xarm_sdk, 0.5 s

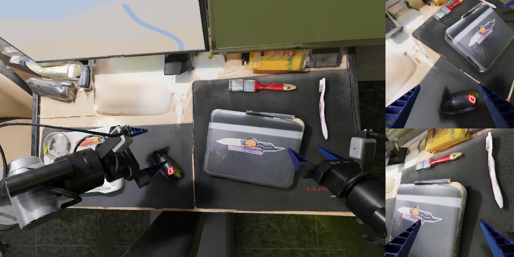R 286 -420 77, 58 40 -71, 3 -88 -47, 102. L 293 -19 121, 31 -64 -71, -79 -58 18, 103. Camera 298 -205 710, 7 14 -99, 1 -99 -14
right.set_servo_cartesian([286.1, -420.2, 76.7, -146.6, -31.4, -17.2])
right.set_gripper_position(842)
left.set_servo_cartesian([292.8, -19.0, 121.2, 165.9, -43.3, -43.8])
left.set_gripper_position(850)

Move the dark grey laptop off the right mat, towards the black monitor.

right.set_servo_cartesian([271.8, -401.3, 69.5, -143.3, -28.0, -18.1])
right.set_gripper_position(850)
left.set_servo_cartesian([281.5, -78.2, 113.8, 166.3, -43.0, -43.9])
